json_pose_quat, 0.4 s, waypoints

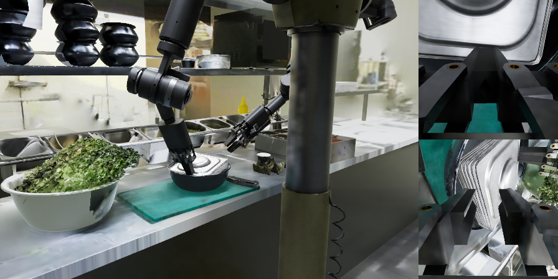R 351 16 161, 22 77 -60, -7 62 78, 23. L 338 227 103, 1 -40 -92, -92 -36 15, 0. Camera -590 922 444, 75 -63 -19, -65 -76 0
{"right": {"position": [0.351, 0.016, 0.161], "rotation": [0.117, 0.016, 0.893, 0.434], "gripper": 0.023}, "left": {"position": [0.338, 0.227, 0.103], "rotation": [0.167, 0.816, -0.541, 0.116], "gripper": 0.000}}

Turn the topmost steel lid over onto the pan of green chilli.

{"right": {"gripper": 0.024}, "left": {"position": [0.350, 0.232, 0.103], "rotation": [0.164, 0.818, -0.539, 0.118]}}
